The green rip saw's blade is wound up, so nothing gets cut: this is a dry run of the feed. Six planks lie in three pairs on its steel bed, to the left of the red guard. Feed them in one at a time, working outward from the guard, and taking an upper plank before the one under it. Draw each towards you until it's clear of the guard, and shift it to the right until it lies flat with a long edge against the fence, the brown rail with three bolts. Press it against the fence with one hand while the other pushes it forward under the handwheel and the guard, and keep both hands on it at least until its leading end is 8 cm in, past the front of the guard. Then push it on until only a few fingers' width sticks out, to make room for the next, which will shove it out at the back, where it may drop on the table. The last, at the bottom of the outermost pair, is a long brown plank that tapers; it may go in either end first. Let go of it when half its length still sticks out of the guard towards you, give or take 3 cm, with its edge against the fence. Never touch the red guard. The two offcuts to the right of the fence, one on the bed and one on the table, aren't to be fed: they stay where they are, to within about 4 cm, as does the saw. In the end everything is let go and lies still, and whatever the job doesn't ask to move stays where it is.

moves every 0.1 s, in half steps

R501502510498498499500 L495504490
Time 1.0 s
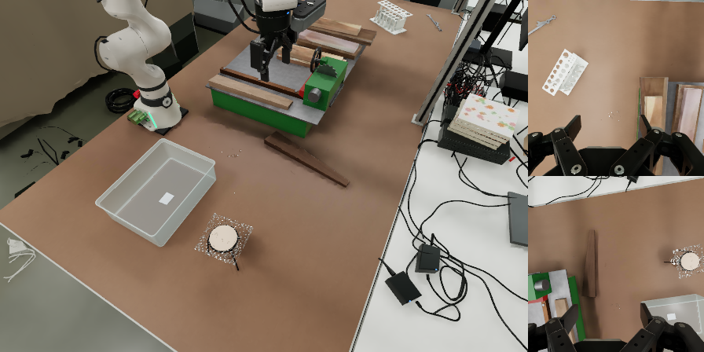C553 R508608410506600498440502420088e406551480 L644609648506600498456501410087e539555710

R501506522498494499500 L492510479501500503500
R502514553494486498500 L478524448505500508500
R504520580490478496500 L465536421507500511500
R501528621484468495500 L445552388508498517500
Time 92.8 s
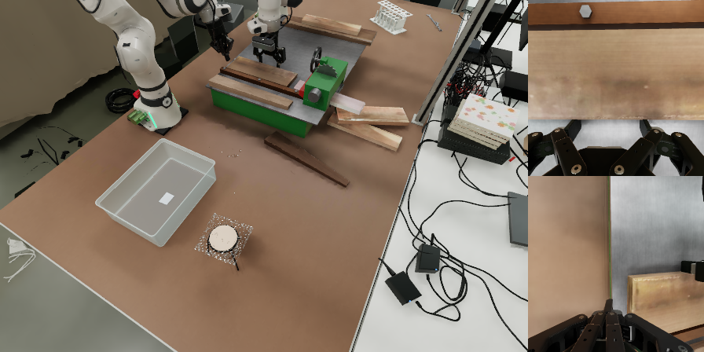C553 R458688560527595485584469455000e373552506 L505693550500600500412500547087e516580660

L501496503
L501496503
L501496503
L501496503
L501496503
L501496503
L501496503
L502496504
L502496504
L502496504
L502496504
L502498504
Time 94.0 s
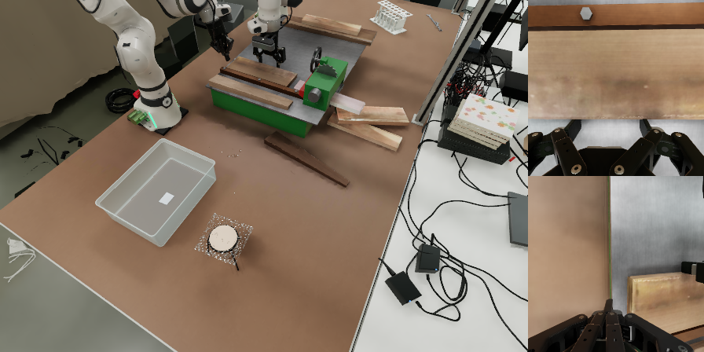C553 R458688560528595485584469455000e373552506 L505692549500600500412500547087e516580660

L502498504
L501500506
L501500506
L501502506
L501502506
R505502496 L499502502
R511502493 L495504497
R524504489 L489504491
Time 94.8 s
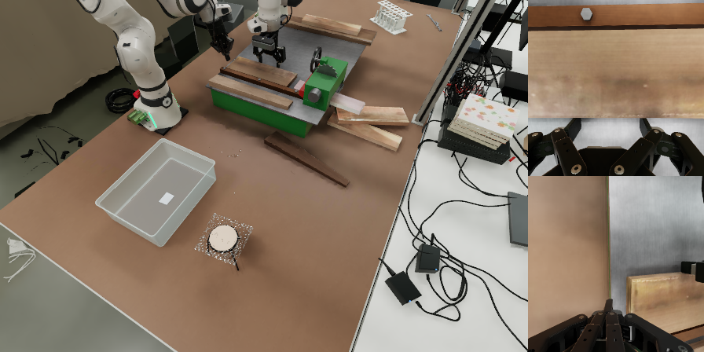C553 R458688560528595485583469455000e373552506 L505692549500600500412500547087e516579661

R533508485 L485504486
R541510483 L483504482
R544514483 L482504479
R543516484 L485504479
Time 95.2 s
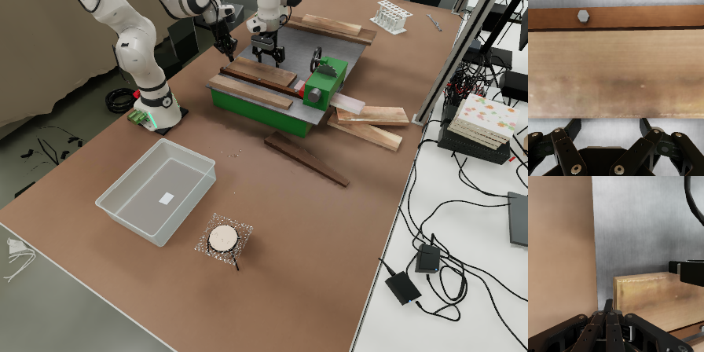C553 R463687557529594485582467454000e375552507 L504692549500600500412500547087e516579660

R545516486 L489506476
R550514484500496504500 L498508473
R555512480500496504500 L508508469
R554510478500498507500 L517510466
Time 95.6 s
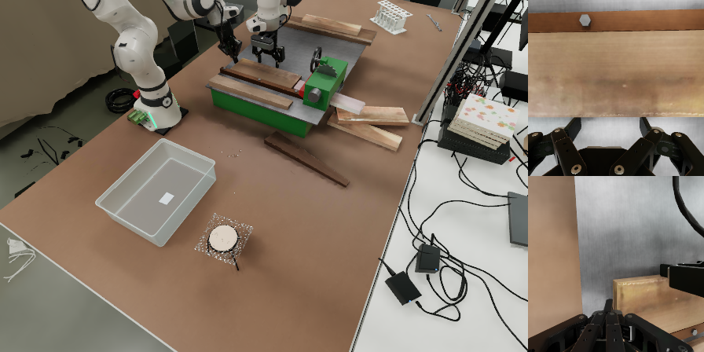C553 R469688554530594485582466454000e378552508 L505691549500600500412500547087e516580660

R556508474500498507500 L523510463
R556510471500496507500 L523510460
R559510471500496507500 L523510460
R560512472498496506500 L521510459
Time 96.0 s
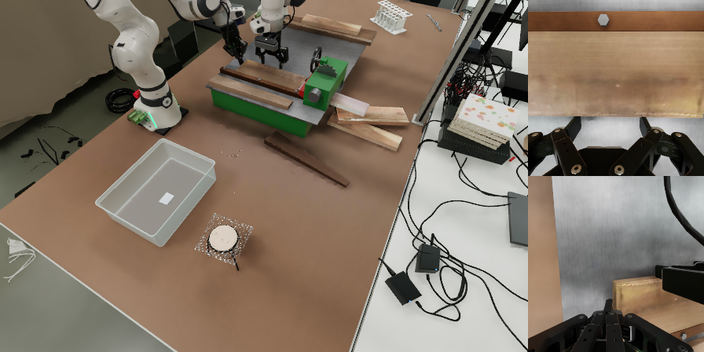C553 R475687551529594485582467454000e383551508 L509691546500600500411500546087e518581659

R566512473500496504500 L521510459
R568512472501498506500 L518512457
R568512472501498506500 L516512456
R565512472 L514510455
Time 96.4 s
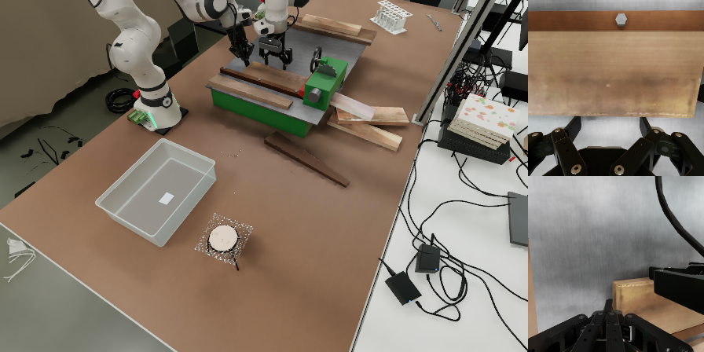C553 R482688548530594484582467454000e388551508 L513691544501600500411501546087e519583657

R565512472 L513512454
R566510471 L513512454
R567512469501498503500 L509514451
R571510467e576502477 L510514450
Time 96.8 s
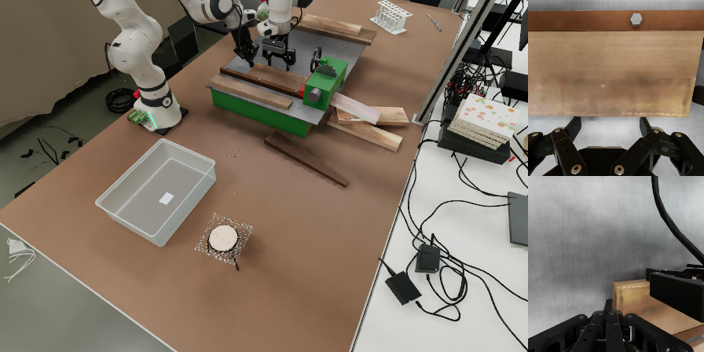C553 R487687545530594484583466455000e393551507 L516691542501600501411501546087e520585656

R581510461499498502500 L513512449
R577510461 L516512449
R589508457500500500500e590506467 L520512446
R593510454 L526510443495502504500
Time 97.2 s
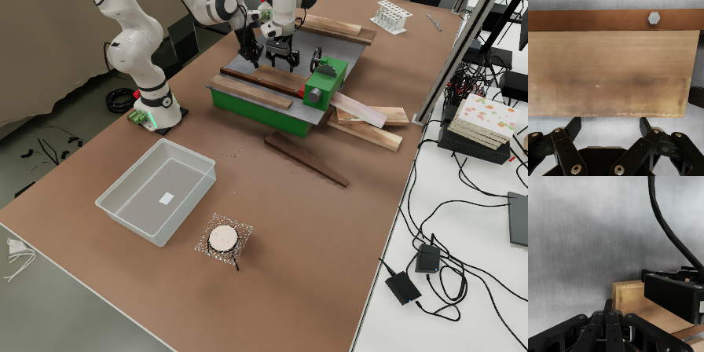C553 R493687542532593483583464457000e397551506 L521691540502600502411501546087e521588654

R579512460 L522512446495502504500
R561514470501504503500 L514512447
R554512475 L510514450
R551508475 L498514454
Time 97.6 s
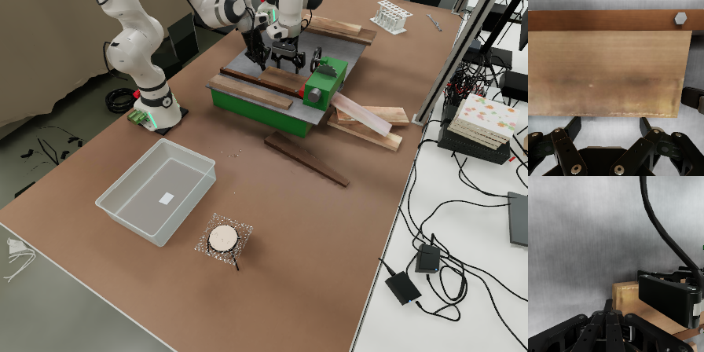C553 R500687539532593484582464456000e403551503 L526691537502600501411501546087e523591652

R550508473 L486514458
R545508474 L481512462495502504500
R543508470 L479512463495502504500
R539508472 L476512463495502504500
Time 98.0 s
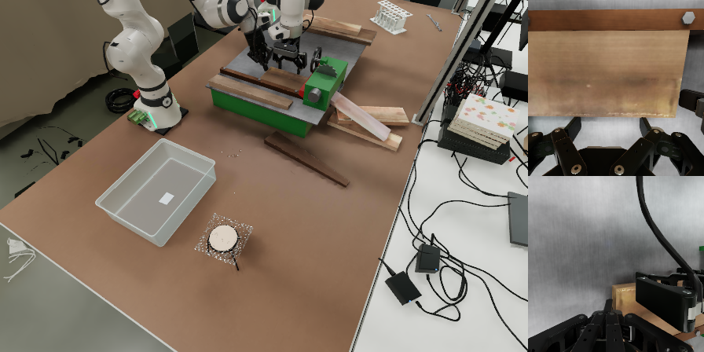C553 R502687538532593484582464456000e406551502 L527691536502600502411501546087e523592652

R533508471 L475512465495502504500
R527510472 L475512465495502504500
R525510471 L474512467495502504500
R500500500500500500500 L500500500500500500500
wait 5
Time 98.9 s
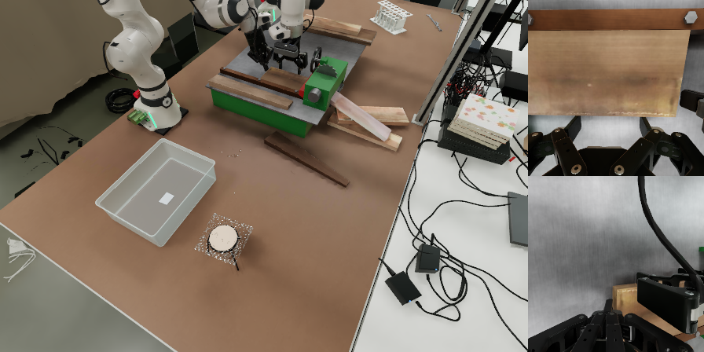C553 R503687539532593484582464456000e406551502 L528691536502600502411501546087e523592652

L496502500
L494502501
L496502500
hold
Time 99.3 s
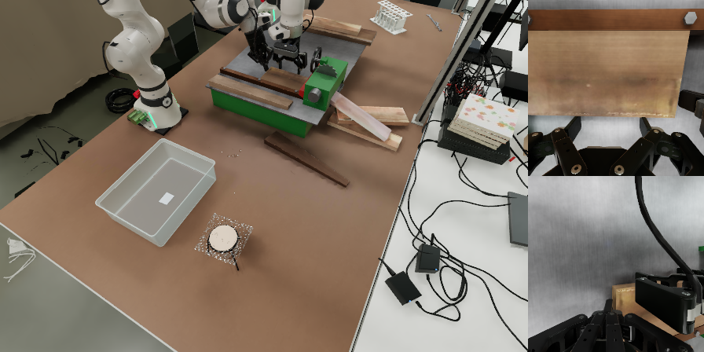C553 R503687538532593484582464456000e406551502 L528691536503600502411501545087e523592651

hold
hold
L513496506
L526492512
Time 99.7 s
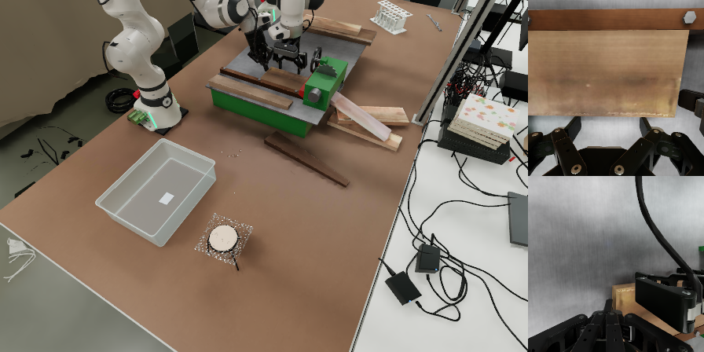C553 R503687538532593484582464456000e406551502 L528691537502600502411501546087e523592652

R505502496 L547476534502500497500
R508504491501500503500 L561460553505500496500
R516504486 L571436587509500489500
R522506481 L574418615515500484500
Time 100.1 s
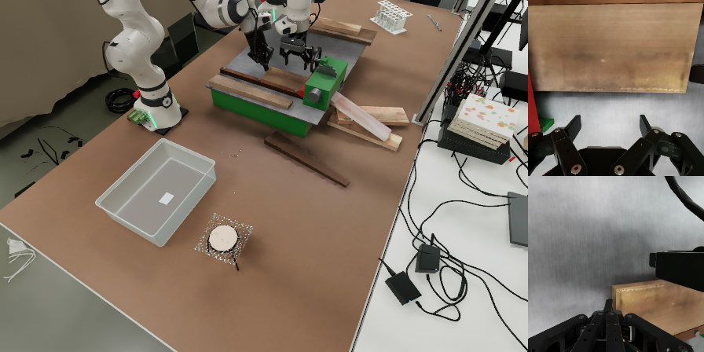C553 R503687538532593484582464456000e406551502 L536686543505600504411502545087e524586656

R528508475501500506500 L575410637518502478500
R533510474501500506500 L572408645520502475500
R540512471502498508500 L566422639517494477500
R547514470502498508500 L562438631512484481500
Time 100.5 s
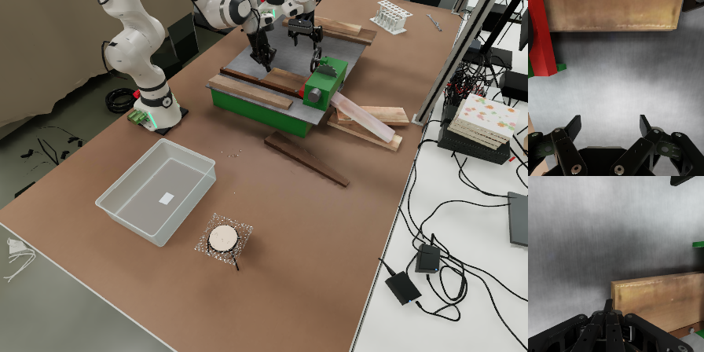C553 R506687535532593484582464455000e407551501 L547673561514598513411506545087e524573667

R552516469502498508500 L555462615504468486500
R556516467501498510500 L548478604499458490500
R557518465501498510500 L544490592495452492500
R558518464501498510500 L540496582492448495500
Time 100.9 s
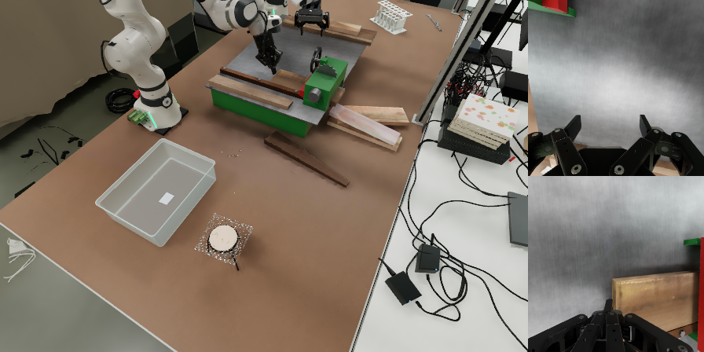C553 R512686531531594485582466454000e412552498 L555669577514597518404509527087e524565677

R559518466499498509500 L537500573488446497500
R558520468499498509500 L534500566485446498500
R560520469497496508500 L532500565485446498500
R561520467497496508500 L532498565485446498500
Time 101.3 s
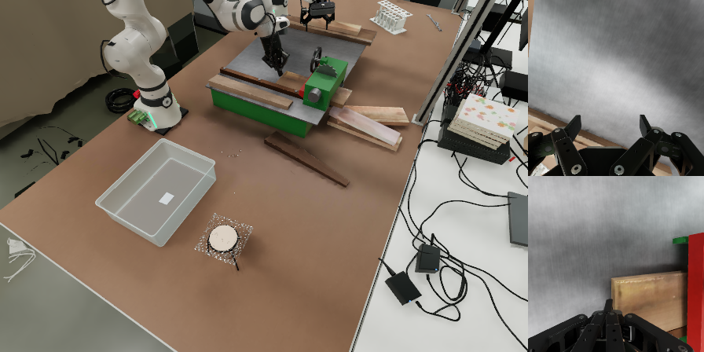C553 R519686527530594486582467453000e417554495 L561669588510598518400510500087e525561685

R564520467496496507500 L532498565485446498500
R564520467497496505500 L533498564483446497500
R562522466497496505500 L534498562483446497500
R562522466498496506500 L533496561486446496500
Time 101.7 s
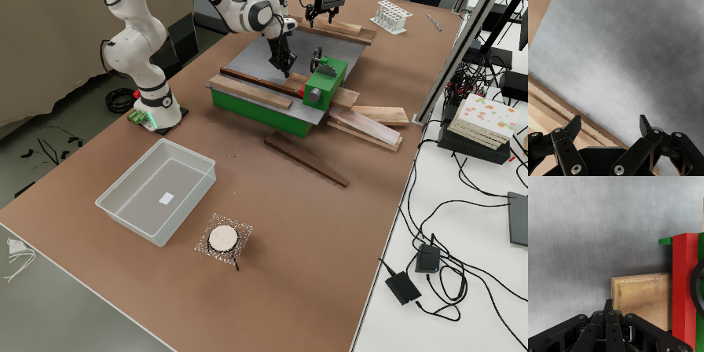C553 R526686523530594486582467453000e421555493 L566669599505599515404509474087e526557694

R563522464497496508500 L533496561486446496500
R563520464496496507500 L533496561486444496500
R554520468497496505500 L534496559483444497500
R545520474497496505500 L534496559483446497500
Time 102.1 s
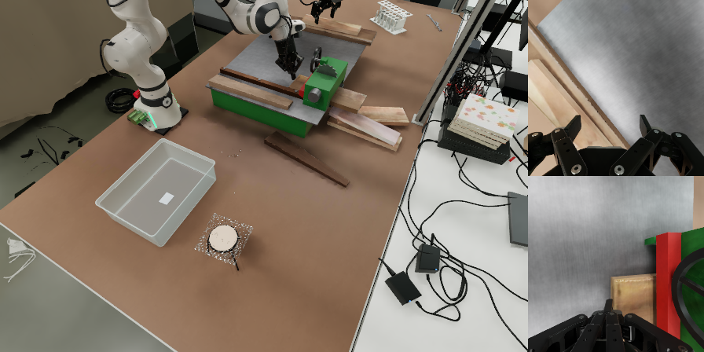C553 R532686520529595486582468453000e425557490 L572669609502599512414508449087e526554702

R523516486497496505500 L535494560486446496500
R503510495497496505500 L535494560486446496500
R469498511494496506500 L536492558486446496500
R441484527494496506500 L538492557484446495500
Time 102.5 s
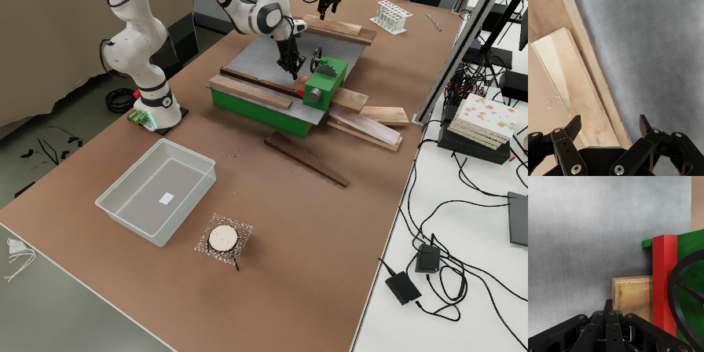C553 R533686521529595487583468454000e425557491 L577669620499600508431505428087e526553711

R399470540490498496500 L535492553486448496500
R366456543484500488500 L532492546487452494500
R346446542479502477500 L527492536487458494500
R336442543477502469500 L525494528490464494500
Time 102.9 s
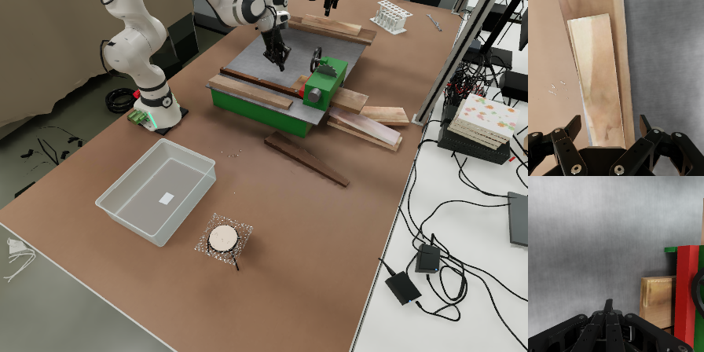C553 R517681531534593483582462457000e410553498 L581669629497600503449501414087e525552719

R336438543482502472500 L521494516492474495500
R338434540486504477500 L517494506493480493500
R346428542496504491500 L515494495494486494500
R352426544502502504500 L513494491495490492500
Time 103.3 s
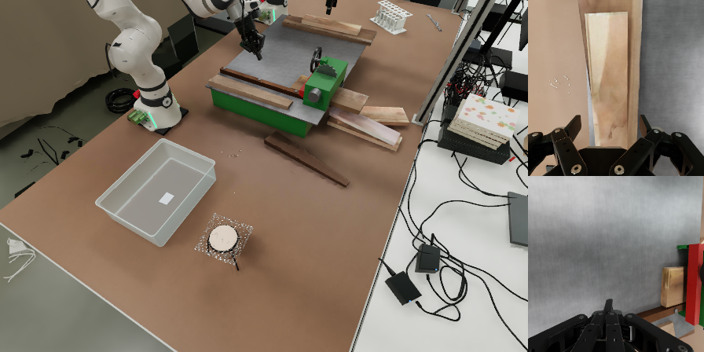C553 R493674541540589479578455457000e382551507 L582669633497600501456500410087e524552722

R361428545506500513500 L513494487495494492500
R370434548509498520500 L513494487495494492500
R388448543509498520500 L513494487497496493500
R404460539509496520500 L513494487497496493500
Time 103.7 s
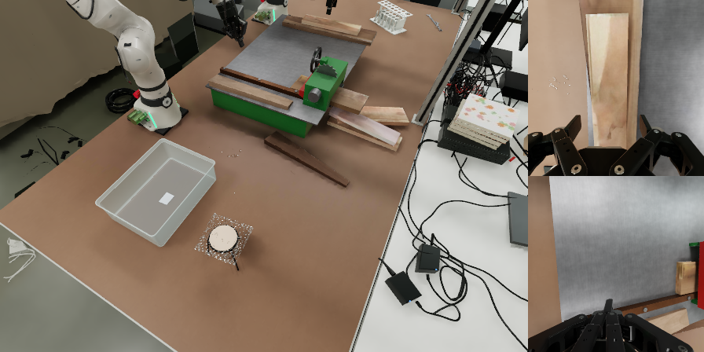C553 R475664550534592482580462454000e363554500 L582668632497600500457499410087e524552723

R430474525505496518500 L512494489497496493500
R449482517503496514500 L510494492
R469492509501496513500 L507496497
R479496503501496510500 L504498500
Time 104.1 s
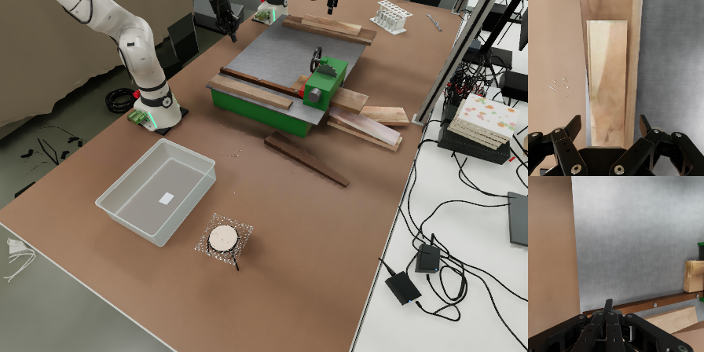C553 R468662552531594485582466454000e359555496 L583668631499600499459499409087e523552723

R485498502499496509500
R487498501499496509500
R487498501499496509500
R488498504500496507500
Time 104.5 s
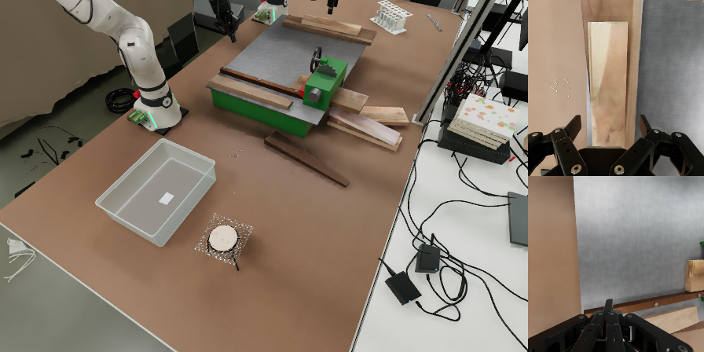C553 R468662552529594485583467454000e359555495 L584668631500600499458499409087e523552723

R491498504500498504500
R494498506
R497498505
hold
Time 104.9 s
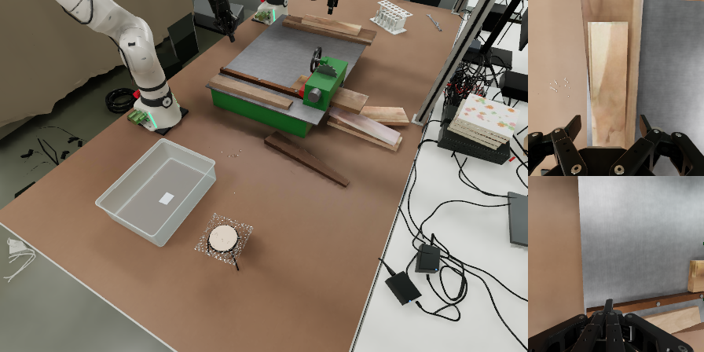C553 R466661552528595485583468455000e359555494 L584668631500600499458499409087e523552723

hold
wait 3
L503512502
L505522503502502501500
L510546506502504501500
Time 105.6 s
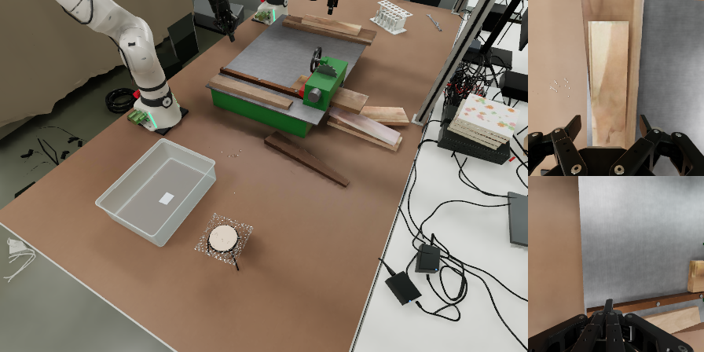C553 R466661552528595485583468455000e359555494 L584669631500600499459499409087e524552722

L515568507
L516578505502506501500
L514580504502506501500
L511574502
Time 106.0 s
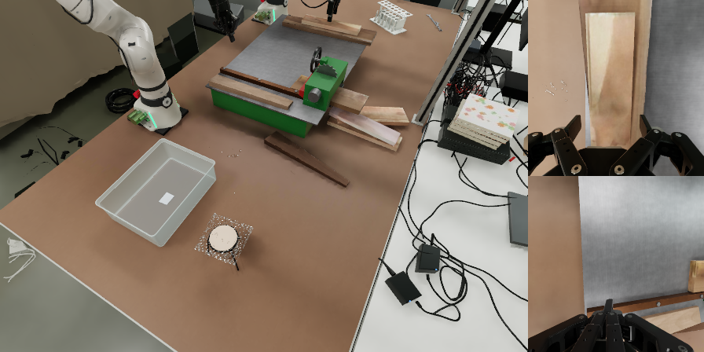C553 R466661552528595485584468455000e359555495 L585678632501600500458501409087e525552717

L507570500
L506554499
L506542499
L504524498498504503460
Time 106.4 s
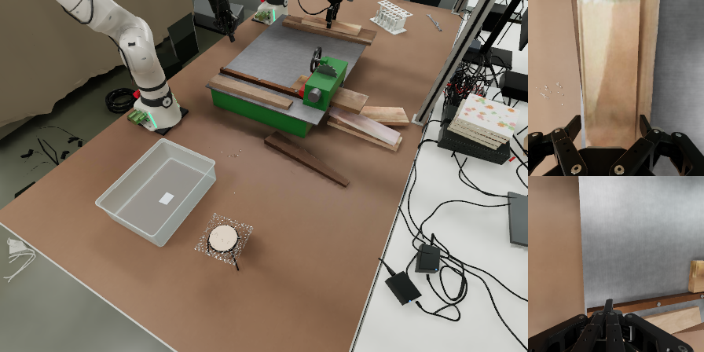C553 R466661553528595485584468455000e359555495 L586685632502600501458502409085e527552713

L504512498498504503460
L501506498498502503460
L501504498498502503460
L501502498498502503460
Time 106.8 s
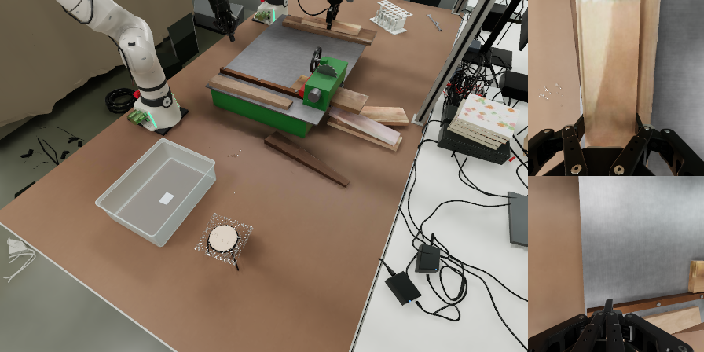C553 R466661553528595485584468455000e359555495 L586686632502600501457502410071e527553712

L501502498498502503460
L497486501498502503460
L494470501
L493460503
L490452505
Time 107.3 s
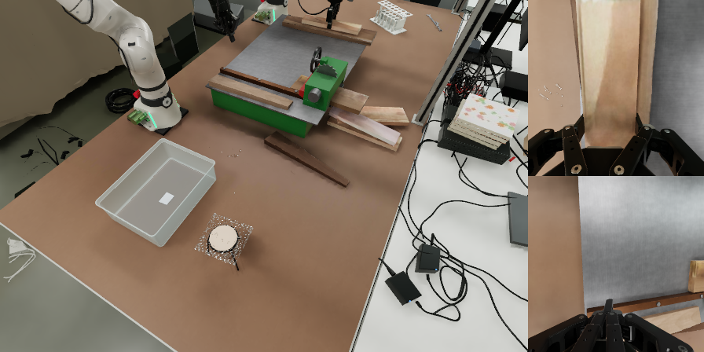C553 R466661552528595485583468455000e359555495 L586685632502600500457501410071e527552713

L490458508
L491466506
L493476507
L493484507
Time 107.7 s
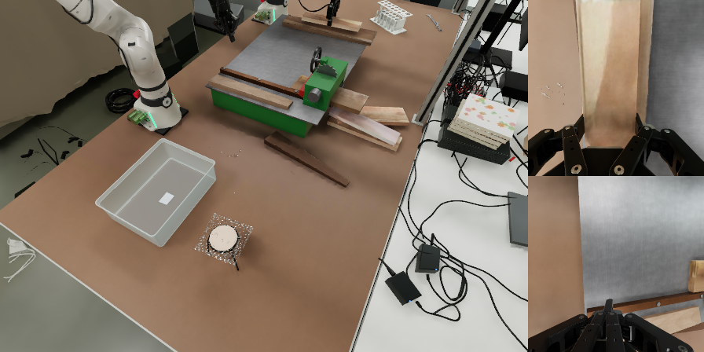C553 R466661552528595485583468455000e359555495 L585682632502600499457500410071e526552716

L493486507
L495486508
L497486505
L499488502
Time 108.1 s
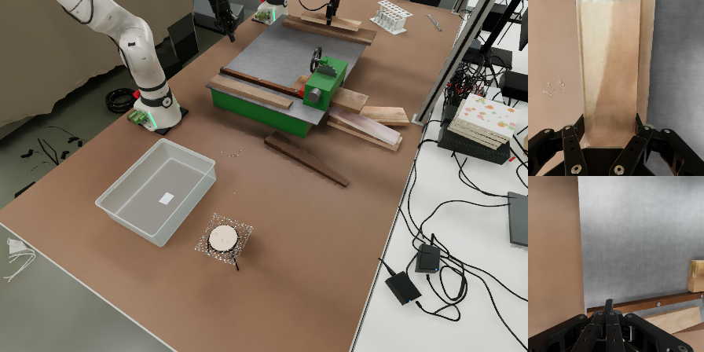C553 R466661552528595485583468455000e359555495 L584681633501600500457501410071e526552717

L500492500
L503496499
hold
L504502498
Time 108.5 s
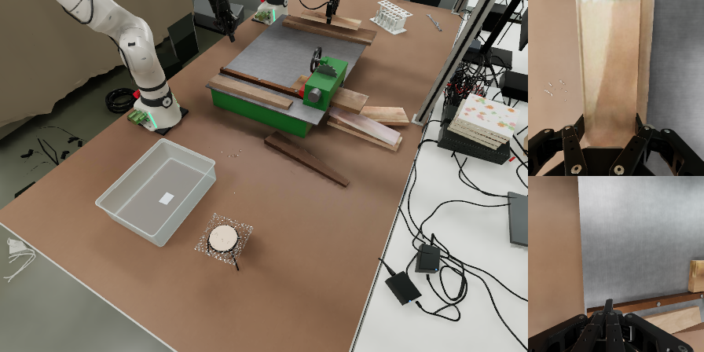C553 R466661552528595485583468455000e359555495 L584680633500600500457500410071e525552718

L502502497
L500502496
L500502496
L499502497
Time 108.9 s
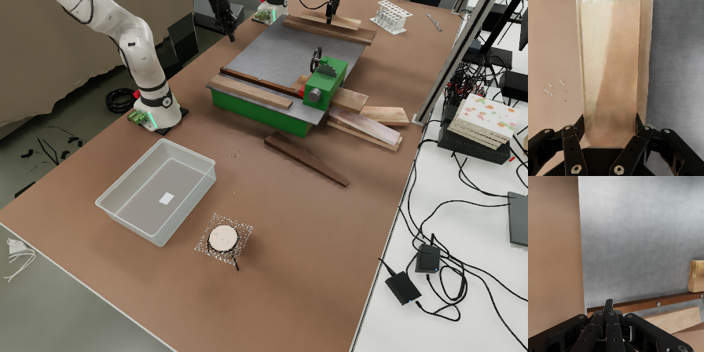C553 R466661553528595485583468455000e359555495 L584679633500600500456500410071e525552718

L501504498
L501504498
L503504499
hold
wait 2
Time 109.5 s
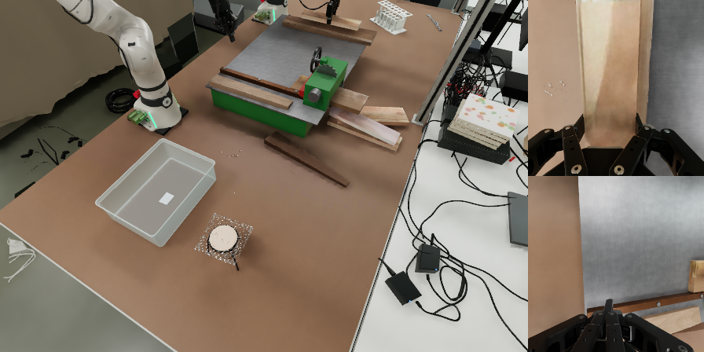C553 R466661553528595485583468455000e359555495 L585680633500600501456501410071e526552717

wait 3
L488500504
L479500511
L448500526499502502490
L420500541
L386496553498502499490
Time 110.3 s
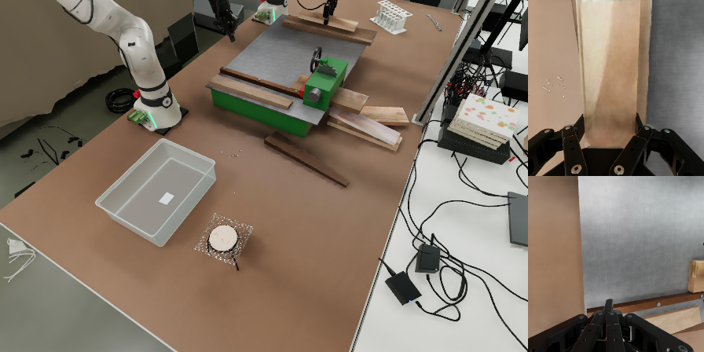C553 R466661553528595485583468455000e359555495 L579681635499600501455501411071e524552720

L365492557497502498490
L358488541
L364488525495500497490
L373490491
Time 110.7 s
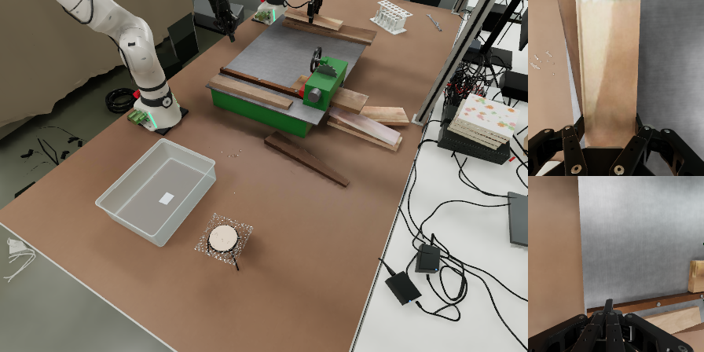C553 R466661553528595485583468455000e359555495 L560681638499600501452500412071e519552730

L381494463
L391498422
L400500392
L411504364
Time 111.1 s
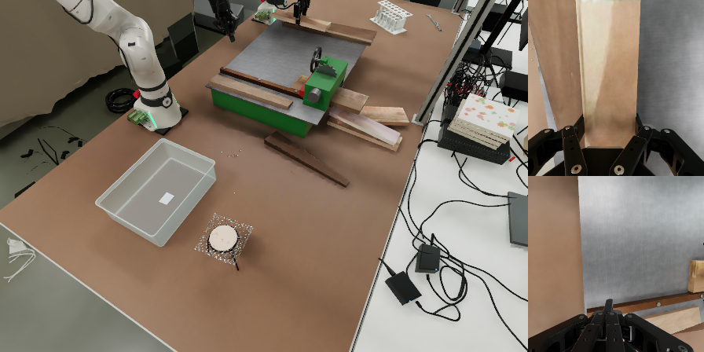C553 R466661553528595485583468455000e359555495 L544679628500600500451500413071e517552728

L417508343
L419514333
L419518328502494501490
L419520328502494501490
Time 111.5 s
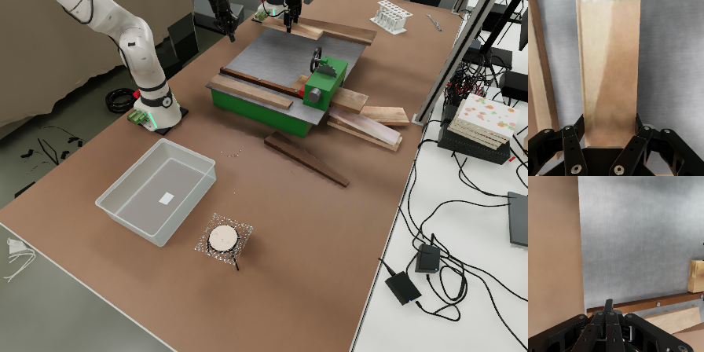C553 R467661553528595485583468455000e359555495 L532678606501600499451500413071e518553710

L418518330503494502490
L416516333503494502490
L417512335503494502490
L419510336503494499490
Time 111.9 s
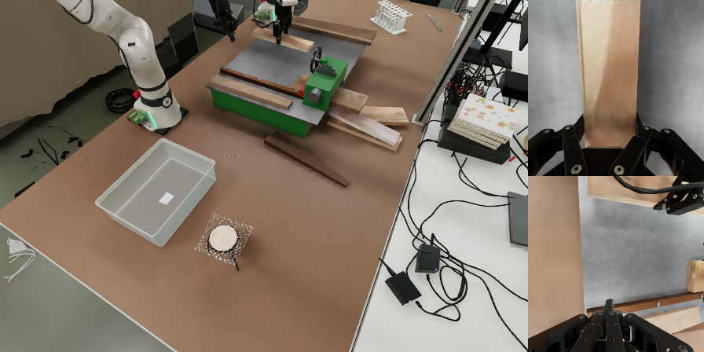C553 R467661553528595485583468455000e359555495 L519679582500600499451499413071e518558690

L422510335503494499490
R492508502 L426510340503494499490
R482514505 L430512345503494499490
R462534512501500503500 L442520364503494499490
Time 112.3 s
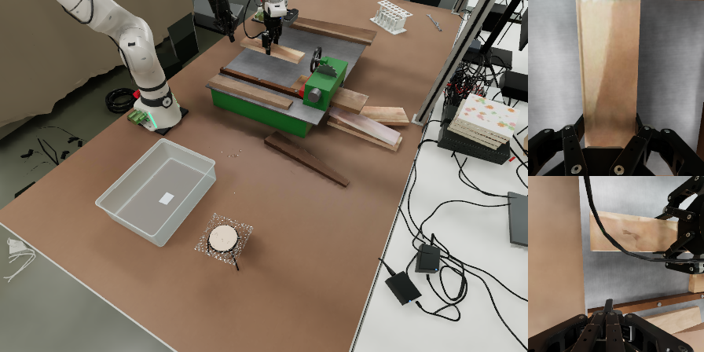C553 R466662553528595484583468455000e360555495 L507680561500600500451499413071e516568673

R442552518 L451526382501494498490
R436566519 L460536399501494498490
R436572519 L464544411501494498490
R449572513 L472542428501494498490
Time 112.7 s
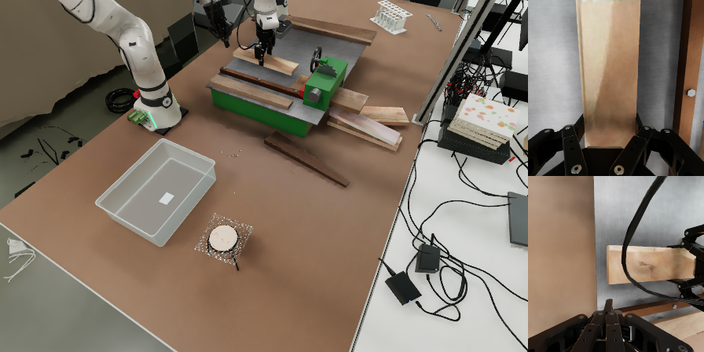C553 R459671556528594483584467456000e360555496 L500685548500600500451500413071e514579661

R459572509 L480538442500494500490
R471572505 L488530459500494500490
R480574502 L495524471500494500490
R489568498 L498520480501494498490
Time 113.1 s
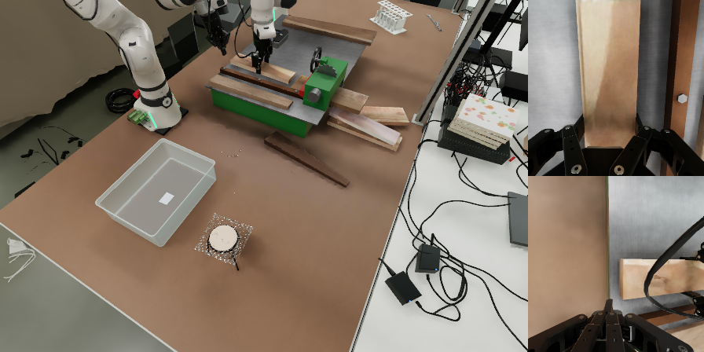C553 R455681557528595485584468456000e364554499 L497691543499600500451500413071e513585656

R497562493 L498518485499494497490
R500546493 L501518491499494497517
R499534494 L500520496498494499517
R499520494 L499516497490494505517
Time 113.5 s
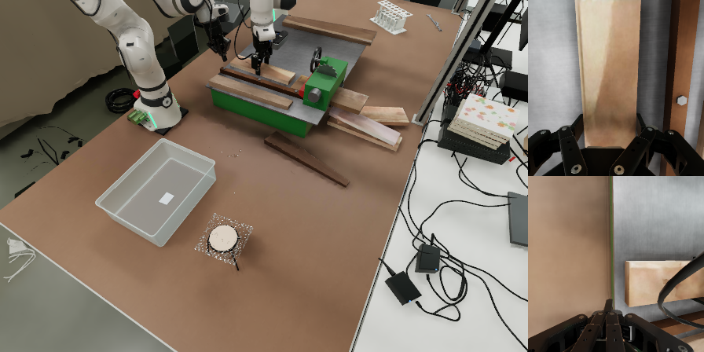C553 R455687557527595485584469455000e370552502 L497691542500600500451500413081e513586655

R499510494 L497512498479494511511
R499504494 L493504503468496517500
R499502494 L491496518459496524500
R500502493 L488488519461498525500
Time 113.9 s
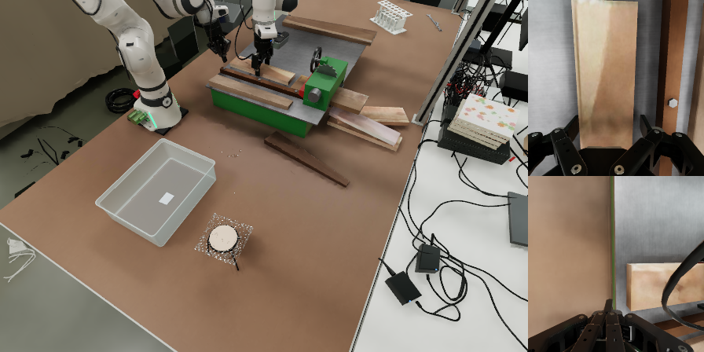C553 R455688557526595485584470455000e371552503 L497692539497599491452490413088e514584657

R500500500 L500500500500500500500
R500500500 L500500500500500500500
hold
L504502500
